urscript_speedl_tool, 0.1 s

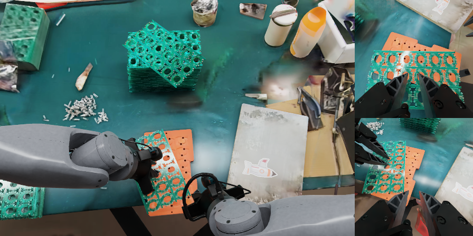R 65 770 140, -18 86 47, 94 0 35, 23. L -63 806 201, 38 91 17, 39 1 -92, 22. Camera 858, 0 92 40, 100 0 0

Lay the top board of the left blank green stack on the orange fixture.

speedl(in_tool([0.000, 0.000, 0.000, 0.00, 0.00, 0.00]), a=5) # right
rq_move(186) # right
speedl(in_tool([0.053, 0.017, 0.022, 0.00, 0.00, 0.00]), a=5) # left
rq_move(255) # left
